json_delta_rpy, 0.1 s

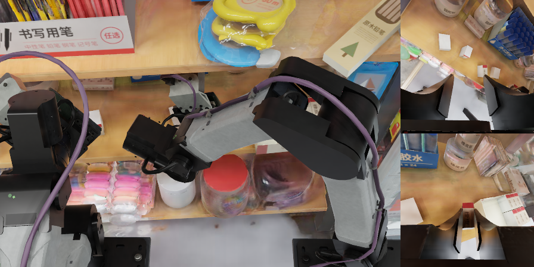R 267 -7 60, 91 -32 -26, -19 -87 45, 19. L 171 248 152, 81 22 -55, 50 -74 45, 55. Camera -249 6 853, 51 4 -86, 2 -100 -3

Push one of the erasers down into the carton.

{"right": {"position": {"x": 1.6, "y": -8.2, "z": 6.0}, "rotation": {"roll": -3.3, "pitch": 1.3, "yaw": 2.4}, "grip": 0.09}, "left": {"position": {"x": 7.1, "y": -3.3, "z": -24.7}, "rotation": {"roll": 5.5, "pitch": 2.7, "yaw": -3.3}, "grip": 0.64}}
